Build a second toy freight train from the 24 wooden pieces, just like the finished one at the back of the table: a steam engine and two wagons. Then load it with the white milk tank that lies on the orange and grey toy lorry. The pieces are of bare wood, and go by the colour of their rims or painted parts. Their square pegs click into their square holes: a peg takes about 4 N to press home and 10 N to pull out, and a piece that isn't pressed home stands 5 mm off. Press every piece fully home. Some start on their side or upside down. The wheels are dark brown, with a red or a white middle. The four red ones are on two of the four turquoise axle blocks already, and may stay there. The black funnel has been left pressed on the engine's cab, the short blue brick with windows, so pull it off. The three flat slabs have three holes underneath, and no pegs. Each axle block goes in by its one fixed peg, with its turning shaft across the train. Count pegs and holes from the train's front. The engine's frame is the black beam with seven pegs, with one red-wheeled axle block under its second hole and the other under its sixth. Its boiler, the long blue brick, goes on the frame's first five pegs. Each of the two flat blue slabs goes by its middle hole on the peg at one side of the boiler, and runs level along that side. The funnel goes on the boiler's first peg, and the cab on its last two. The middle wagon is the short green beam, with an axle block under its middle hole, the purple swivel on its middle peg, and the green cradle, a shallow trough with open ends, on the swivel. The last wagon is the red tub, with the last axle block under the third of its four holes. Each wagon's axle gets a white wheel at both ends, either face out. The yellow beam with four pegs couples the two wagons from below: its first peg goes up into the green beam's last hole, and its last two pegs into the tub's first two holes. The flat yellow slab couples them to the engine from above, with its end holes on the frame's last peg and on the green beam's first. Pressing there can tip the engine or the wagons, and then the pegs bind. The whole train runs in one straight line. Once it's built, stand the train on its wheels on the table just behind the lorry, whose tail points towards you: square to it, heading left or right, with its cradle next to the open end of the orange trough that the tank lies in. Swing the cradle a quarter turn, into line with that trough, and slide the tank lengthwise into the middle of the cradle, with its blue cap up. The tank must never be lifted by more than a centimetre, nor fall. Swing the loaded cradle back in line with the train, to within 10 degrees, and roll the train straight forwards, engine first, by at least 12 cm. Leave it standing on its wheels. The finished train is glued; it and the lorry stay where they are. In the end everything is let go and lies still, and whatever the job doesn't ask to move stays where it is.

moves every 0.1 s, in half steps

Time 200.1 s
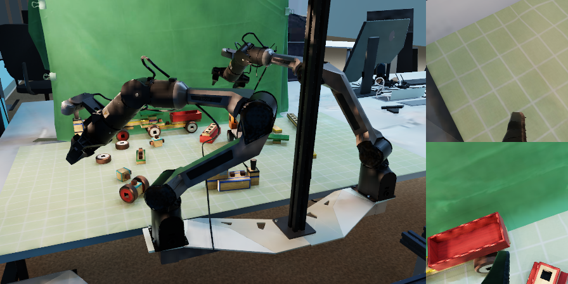C523 R513576586471561574595529512079 L421586433428568515523502597052

R576466528502528501500 L496490502
R586462531503534502500 L496490502
R569468524503526502500 L496490502
R570470522503528502500 L497490501
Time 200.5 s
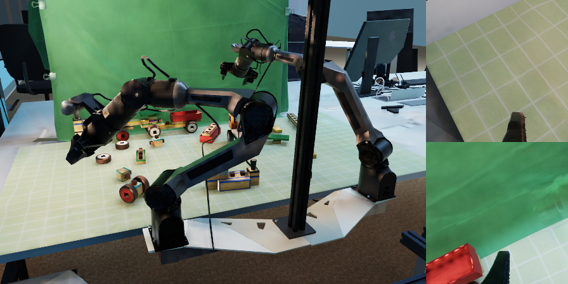C523 R524572591482559579595530500079 L421586433428568515523502597052

R576468521503530502500 L497490501
R588464524503534502500 L496490502
R596458526506538501500 L496490502
R600454523508538502500 L497490501
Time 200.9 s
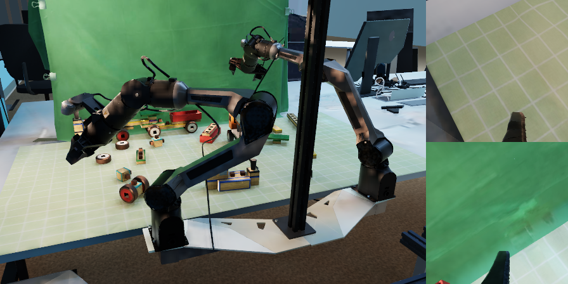C523 R535568596495557582594530485079 L421586433428568515523502597052

R597454520510538503500 L497490501
R598472518506536501500 L496490502
R601490517505536499500 L496490502
R592502512502532497500 L496490502
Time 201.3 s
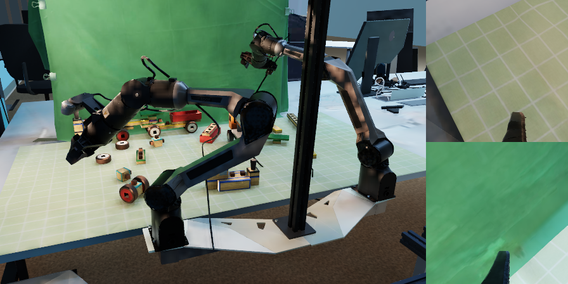C523 R549564600510552585590532470079 L421586433428568515523502597052

R562536504493520492500 L497490501
R534562497488508488500 L496490502
R518582492484500484500 L496490502
R511562493488500488500 L497490501
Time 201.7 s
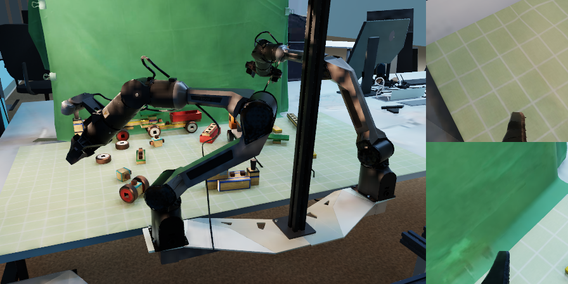C523 R554574600517556581591524465079 L421586433428568515523502597052

R508560491489496491500 L497490501
R504568489487494490500 L496490502
R504584486484492488500 L496490502
R504560489489496491500 L497490501
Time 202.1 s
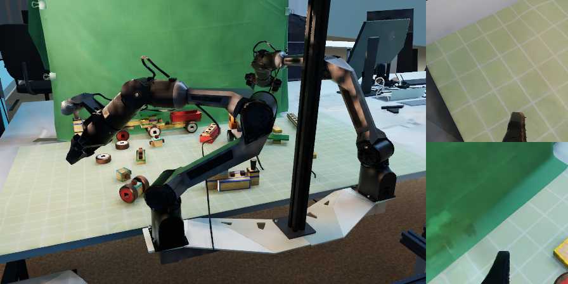C523 R554585598517561577593516467079 L421586433428568515523502597052

R506562485489496491500 L497490501
R508570482486494492500 L497490501
R508576479484494491500 L496490502
R508566479486496492500 L496490502
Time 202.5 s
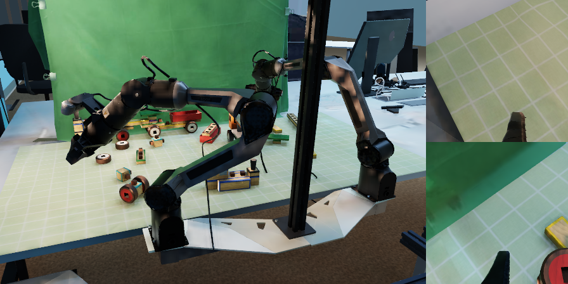C523 R555595595517565574595509470079 L421586433428568515523502597052

R507552481488496493500 L497490501
R507548481490498494500 L497490501
R506542482491498495500 L496490502
R505538484491498495500 L496490502
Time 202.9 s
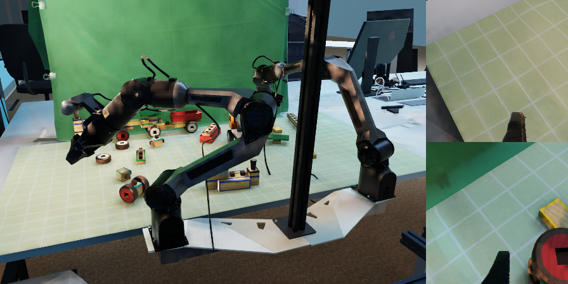C523 R556601593517568571596505472079 L421586433428568515523502597052

R504532486493498496500 L497490501
R504528486493498496500 L497490501
R505526487495500497500 L496490502
R505526487495500497500 L496490502
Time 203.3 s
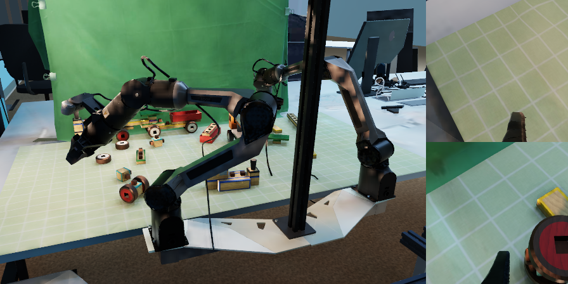C523 R556605592517569570596503473079 L421586433428568515523502597052

R505526487495500497500 L496490502
R503520490 L497490501
R502514492 L497490501
R504510493 L496490502
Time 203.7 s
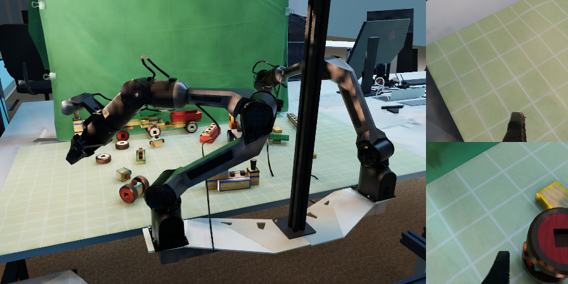C523 R556606591517570569596503474079 L421586433428568515523502597052

R504508493 L496490502
R504508493 L496490502
R504508493 L497490501
R504508493 L497490501
R504508493 L497490501
R503506495 L496490502
R502502497 L496490502
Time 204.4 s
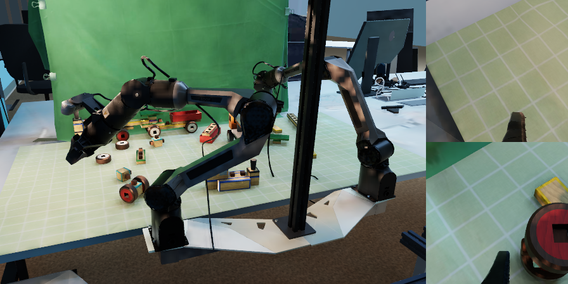C523 R557607590517570569596502474079 L421586432428568515523502597052

L496490502
L496490502
L496490502
L496490502
R504510509498510499500 L497490501
R504520521498520499500 L497490501
R507526527498522499500 L496490502
R511526525497522501500 L496490502
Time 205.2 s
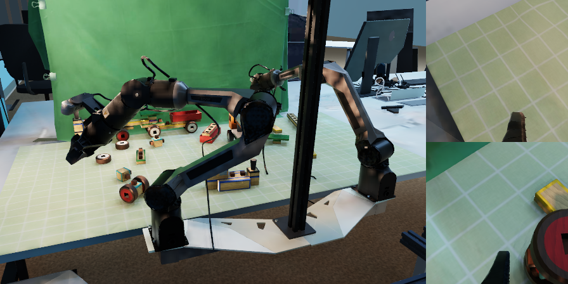C523 R556611594523570567594501467079 L421586432428568515523502597052

R512520519499518502500 L496490502
R512514516499512502500 L496490502
R513510514499508502500 L496490502
R514510515499506502500 L496490502
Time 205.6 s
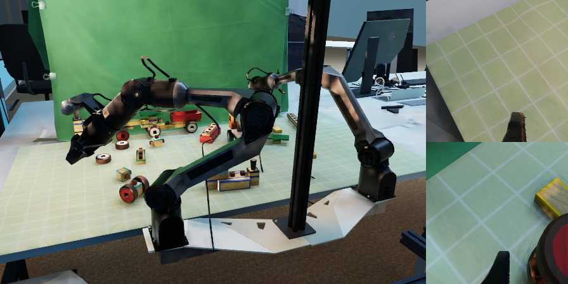C523 R557614596526570566593501463079 L421586432428568515523502597052

R513508514 L496490502
R511508513 L496490502
R508508514 L496490502
R506504510 L496490502
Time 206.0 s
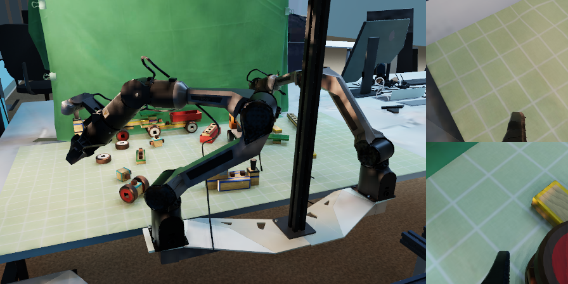C523 R558615597527571565592500461079 L421586432428568515523502597052

R505502507 L496490502
R504500505 L496490502
R501498505 L497492501
R502498504 L499492502
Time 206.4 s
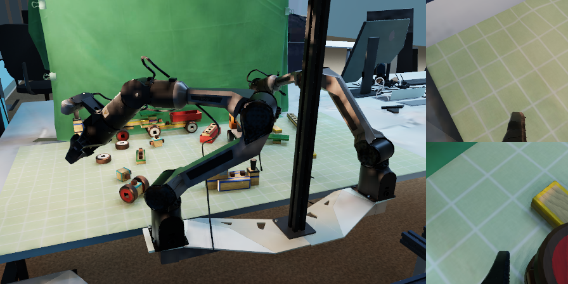C523 R558616597527571565592500461079 L421585433428567516523502597052

R504498505 L499494502
R502498504 L500494500
R502498504 L499494502
R502498504 L499494502
R502498504 L499494502
R502498504 L498494499
R502498504 L498494499
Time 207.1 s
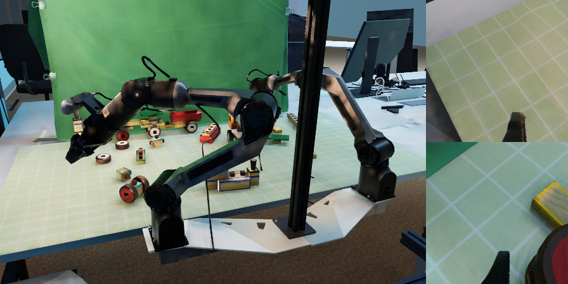C523 R558615598527571565592501461079 L421585433428567516523502597052

R502498504 L498494499
L499494502
L499494502
L499494502
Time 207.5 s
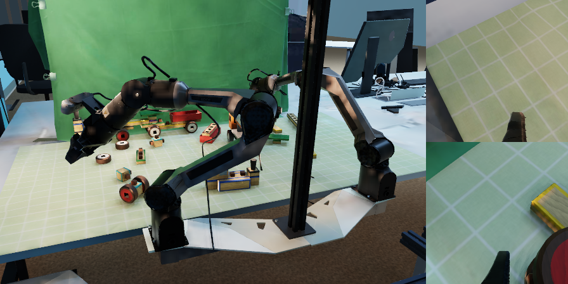C523 R559615598527571565592501461079 L421585432428567515523502597052

R500500500500500500461 L499494502
R500500500500500500461 L499494502
R500500500500500500475 L499494502
R500502500500500500489 L499496502
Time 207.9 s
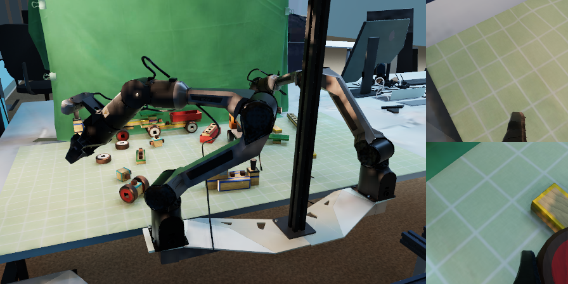C523 R559615598527571565592501461051 L421585433428567516523501597052

R500502500500500500490 L500494500
R500500500500500500490 L498494499
L498494499
L500496500
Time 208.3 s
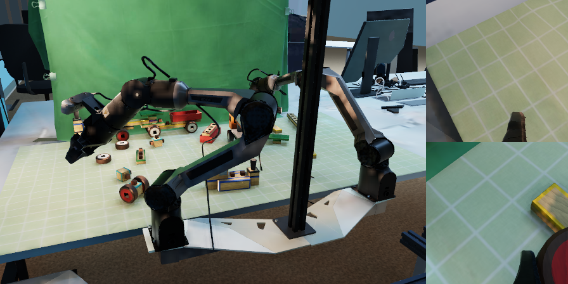C523 R559615598527571565592501461051 L421585433428567516523502597052

L499496502
L499494502
L498496499
L499496502
L499496502
L500496500
L498496499
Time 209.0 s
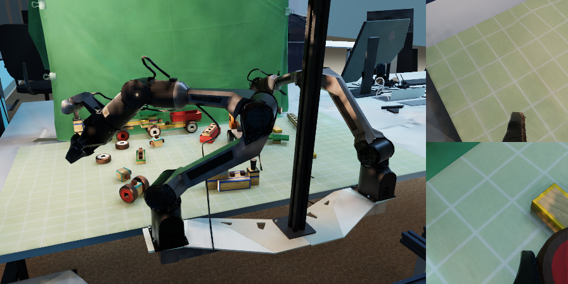C523 R559615598527571565592501461051 L421585433428567516523501597052

L498496499
L498496499
L499496502
L499496502
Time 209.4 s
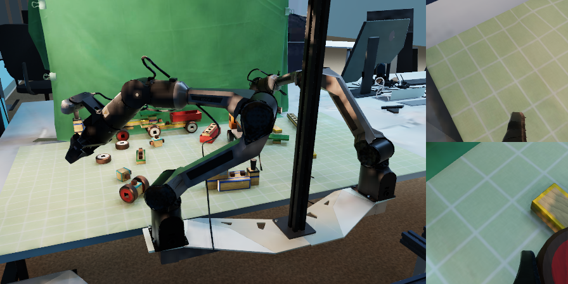C523 R559615598527571565592501461051 L421585433428567516523502597052

R500478500 L497484529502514501500
R501456498 L497470554500528500500
R499444481494496503490 L500460576500538500500
R502436464487494506490 L503458585499542497500
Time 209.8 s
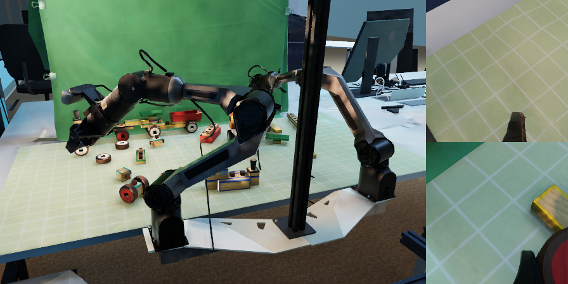C523 R558612597525573564593501462051 L420581440429566526536502593052

R502442464489494507490 L506472566499534497500
R501450447482490511490 L511474564499534495500
R498460432479486513490 L515474569499536495500
R498468432477486512490 L516476567499532495500
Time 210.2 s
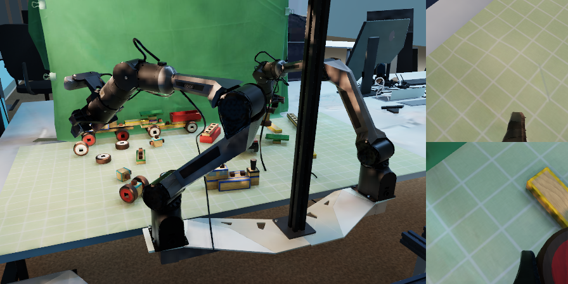C523 R557604589517580557594504467051 L421576451436566538553502585052

R494464427478484515490 L521476568498532496500
R492462422478482517490 L524476570498534496500
R493464424481482517490 L524478562498532496500
R490462422483480518490 L526476563498532496500
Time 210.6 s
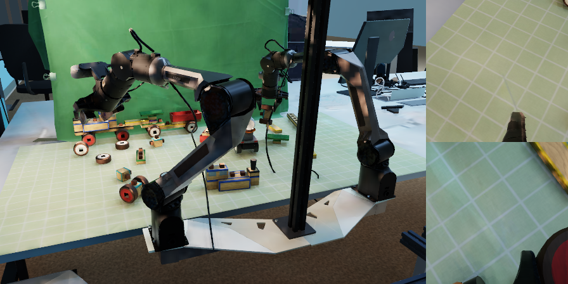C523 R556598577505588548596509475051 L424571462444567549567502574052

R488460421483478518490 L532476568498536496500
R489462424484480519490 L533478566498534496500
R485460422486478520490 L539478564498534496500
R486460418487478522490 L544478567496536495500
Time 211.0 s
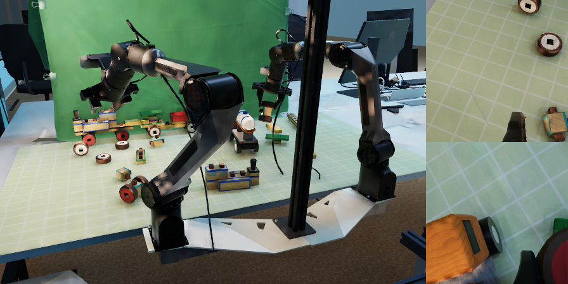C523 R554592565490591540597517485051 L428567472454567558580503560052

R485462422488478521490 L544478563497534498500
R484460421490478522490 L549480563497534498500
R485458419491476523490 L552480562498536496500
R485460422491476523490 L552482558498534496500
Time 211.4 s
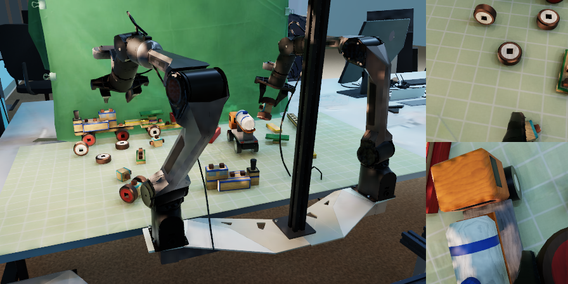C523 R551586553475591533596528496051 L435564483465568565589503545052

R483462423493476524490 L557480557497536498500
R478464422494476526490 L565480559497536498500
R479470430495478525490 L561480554497534498500
R475470435497478526490 L565482552498534496500
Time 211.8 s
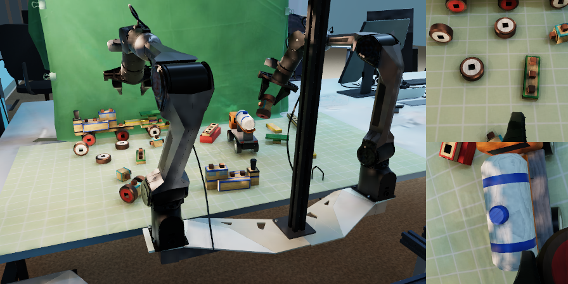C523 R548581541459588524591540506051 L444561492478569569596503527052

R472470437497478529490 L570484550497536498500
R472472444498480527490 L571484546497534498500
R469470450501482531490 L574482543497534498500
R468470451502484532490 L578484541497536498500
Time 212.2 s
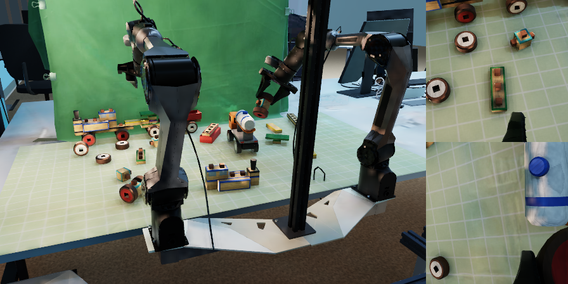C523 R544578532445582517584553515051 L454558500491569572600503509052

R470470457502484532490 L577484538498534499500
R470468460504486533490 L579486535498536499500
R470464460506488534490 L585486533498536499500
R473464463506490534490 L584486530497536498500
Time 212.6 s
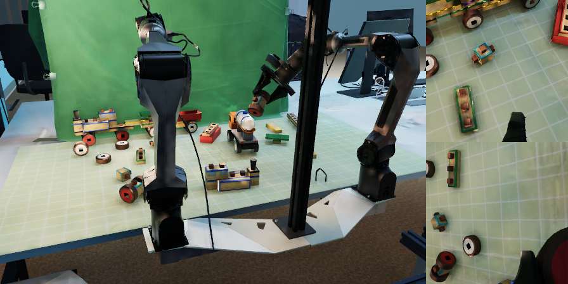C523 R540574524431572512572565522051 L466556507504569573599504491052

R476462465506492534490 L587486525497536498500
R477460468508494535490 L589486522497536498500
R480460470508494535490 L590486520498534499500
R486458476509498536490 L593486515498534499500
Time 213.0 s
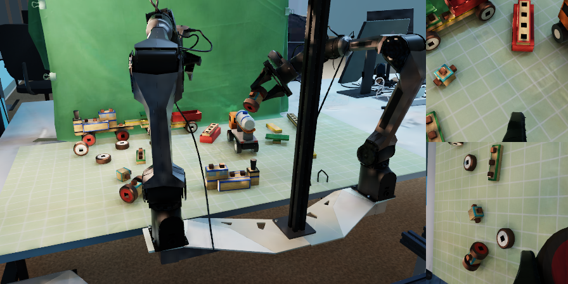C523 R537569519420559510559576527051 L480553511517569570596504473052

R489456480509500536490 L593488510498536499500
R492456482509502536490 L593488508498536499500
R496460486510504531490 L595488504498536499500
R499464490509506528490 L598490499498536499500
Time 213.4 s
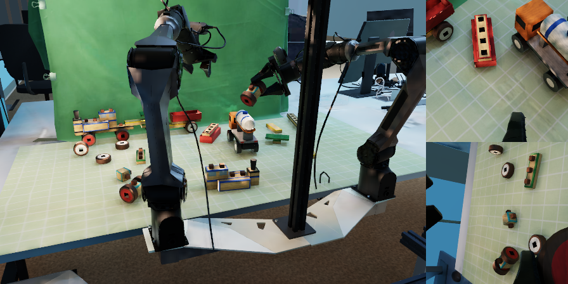C523 R535564516411545511546583530051 L492551513528568567590504458052

R501468494508508526490 L597490496498536499500
R501476498506506517490 L597490492498536499500
R503484499506504510490 L598490487498536499500
R502490501503504506490 L599490486498536499500
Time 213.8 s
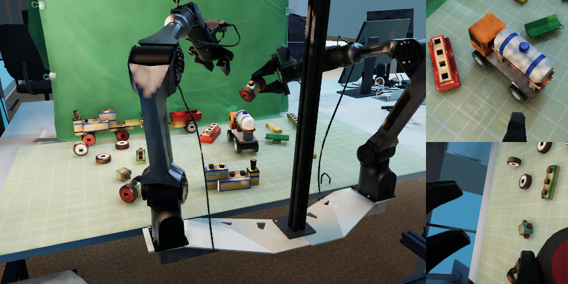C523 R535561515408536515539586532051 L509549513542568560580504440052

R503494499 L568494486498526499500
R503494499 L568498482498524499500
R501494498 L569500478498526499500
R501494498 L574500476498526499500
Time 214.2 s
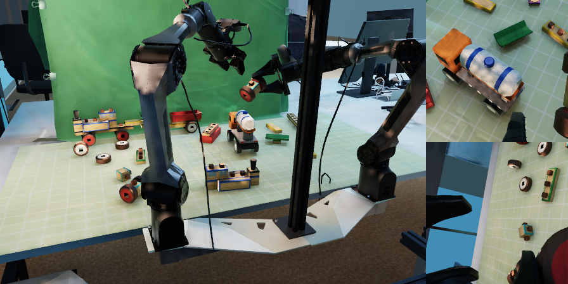C523 R535561516408535516538586532051 L520549512549568555571504430052

R501494498 L565500480497524501500
R501494498 L545512482496516500500
R499494497 L527522486493510500500
R499494497 L515528486493506500500
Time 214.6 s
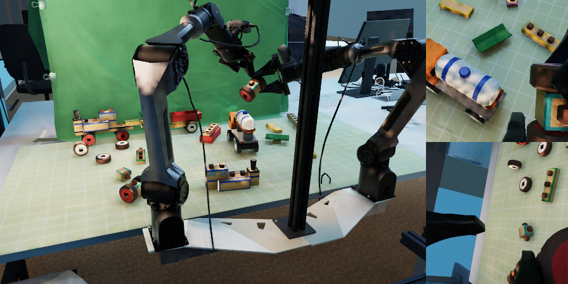C523 R535561516408535516538586532051 L526551510553569550566504425052

R501494498 L512528488493504500500
R501494498 L509524492496504500500
R500494496 L511518493
R500494496 L511516493498504499500
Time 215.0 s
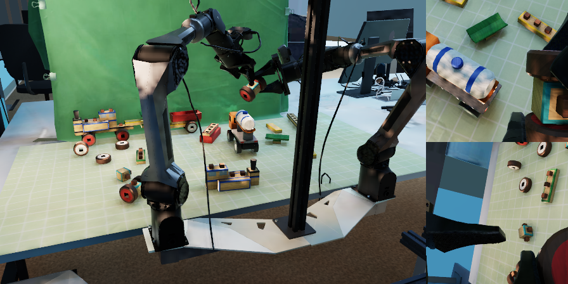C523 R535561516408535516539586532051 L527555509553571547565502424052

R500494496 L509516492
R499494497 L508510491
R499494497 L507502492
R501496498 L507496492
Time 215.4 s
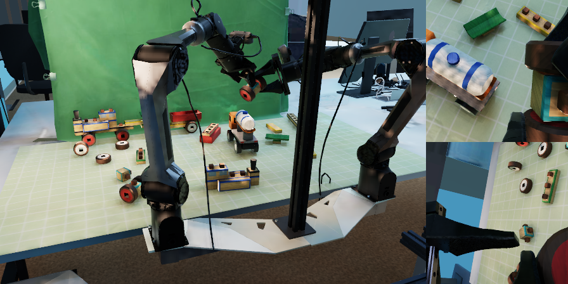C523 R535560516408535517538587532051 L527558509552571547565502424052

R501496498 L507494492
R501496498 L507494492
R500496496 L506494494
R500496496 L506494494
R499496497 L506494494
L506494494
L506494494
L506494494
L504494493
L503496495
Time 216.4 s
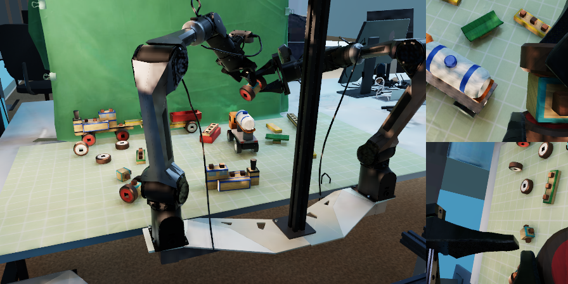C523 R535560516408534517538587532051 L528557508553571547565502424052

hold
hold
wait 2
L506510506504498505500
L514516513510496511500
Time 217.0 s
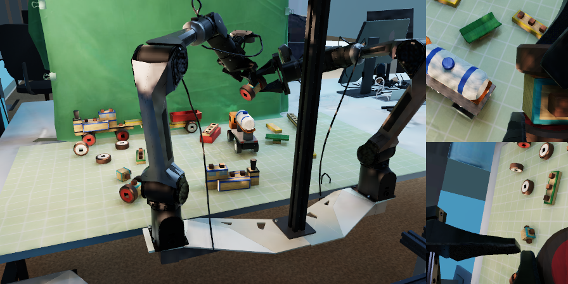C523 R535560516407534517538587532051 L529557508553570547564503423052

L515522518512494512500
L511524520510494511500
L507522520505494507500
L505522519501496505500
